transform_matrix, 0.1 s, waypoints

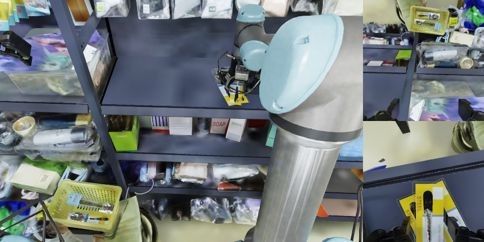R 610 -212 319, 8 -4 -100, 22 98 -2, 60. L 372 383 617, 48 0 -87, 1 100 0, 87. Camera -112 -6 958, 67 0 -75, 0 -100 0
right matrix: -0.973 0.217 0.075 0.610 0.214 0.976 -0.039 -0.212 -0.082 -0.022 -0.996 0.319; gripper: 0.060
left matrix: -0.875 0.007 0.485 0.372 0.008 1.000 0.000 0.383 -0.485 0.004 -0.875 0.617; gripper: 0.087

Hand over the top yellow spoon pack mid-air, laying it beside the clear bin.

right matrix: -0.975 0.208 0.077 0.610 0.205 0.978 -0.040 -0.211 -0.083 -0.023 -0.996 0.319; gripper: 0.007
